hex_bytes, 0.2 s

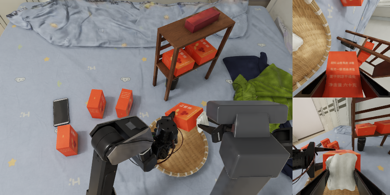R 231 630 291, -59 58 56, 76 17 63, 42. L 131 690 332, 39 42 82, -27 -80 54, 49. Camera 876, 2 85 53, 100 -2 0

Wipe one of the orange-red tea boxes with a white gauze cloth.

7F878B8457F87FF800FFF81A80D8047FA8137FEEF4
